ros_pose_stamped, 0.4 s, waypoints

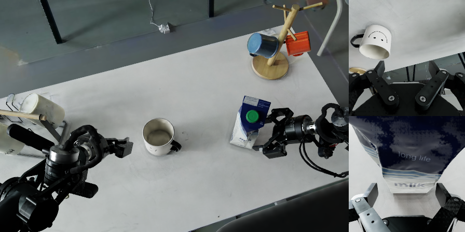R 404 -279 48, 37 57 -73, 84 -55 0, 89. L 468 139 158, 51 -32 -80, 53 85 0, 88. Camera 92 70 963, 43 -12 -89, -27 -96 0
right_pose: {position: {x: 0.4039, y: -0.2789, z: 0.0480}, orientation: {x: -0.819, y: -0.444, z: -0.321, w: 0.174}}
right_gripper: {position: 0.0888}
left_pose: {position: {x: 0.4678, y: 0.1386, z: 0.1578}, orientation: {x: 0.261, y: 0.912, z: -0.089, w: 0.305}}
left_gripper: {position: 0.0878}

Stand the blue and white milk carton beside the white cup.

right_pose: {position: {x: 0.4109, y: -0.2709, z: 0.0360}, orientation: {x: -0.819, y: -0.443, z: -0.323, w: 0.173}}
left_pose: {position: {x: 0.4678, y: 0.1387, z: 0.1577}, orientation: {x: 0.261, y: 0.911, z: -0.088, w: 0.305}}
left_gripper: {position: 0.0886}
